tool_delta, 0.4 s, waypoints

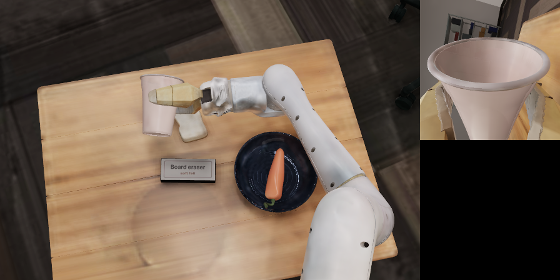R -122 1117 506, -99 8 -8, 6 97 23, 95. Camera 1253, 0 94 35, 100 0 0

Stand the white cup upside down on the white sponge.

R499507475504493589477
